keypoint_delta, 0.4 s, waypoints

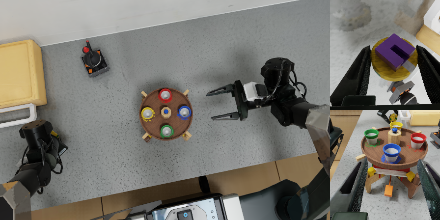R 134 712 161, -98 10 -17, -17 0 98, 59. L -363 846 101, -31 82 47, -62 -55 55, 54. Camera 902, 0 98 21, 100 0 0

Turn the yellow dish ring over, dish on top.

R500502501501499494499501503 L514517488594504526556448580
